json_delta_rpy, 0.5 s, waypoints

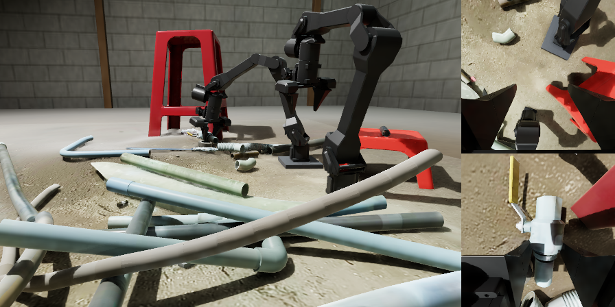R 360 -386 80, 20 -20 -96, -81 -58 -5, 37. L 48 -12 227, -1 -18 -98, -92 -38 8, 85. Camera 310 861 284, -4 -98 -22, -100 4 0

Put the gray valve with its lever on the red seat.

{"right": {"position": {"x": -7.4, "y": 4.8, "z": 52.9}, "rotation": {"roll": 0.0, "pitch": -0.1, "yaw": 0.0}, "grip": 0.00}, "left": {"position": {"x": 139.2, "y": 41.3, "z": -4.0}, "rotation": {"roll": -0.7, "pitch": -1.9, "yaw": 32.1}, "grip": 1.00}}
